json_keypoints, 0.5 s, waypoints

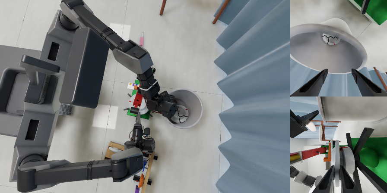R 325 -54 205, -8 98 -17, 0 -17 -99, 10. L 509 37 276, 65 25 -72, -44 89 -9, 54. Camera 365 -89 1080, -2 16 -99, 99 15 0
{"right": {"points": [334.3, -171.9, 224.7, 324.9, -51.4, 219.6, 324.9, -56.4, 190.2]}, "left": {"points": [431.1, 6.3, 361.5, 492.8, 69.5, 272.3, 525.6, 3.7, 278.9]}}

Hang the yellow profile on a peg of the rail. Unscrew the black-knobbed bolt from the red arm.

{"right": {"points": [334.4, -172.0, 223.7, 325.0, -47.8, 241.7, 324.8, -60.2, 166.7]}, "left": {"points": [427.6, 42.3, 423.1, 490.8, 81.8, 323.9, 513.0, 23.2, 335.1]}}
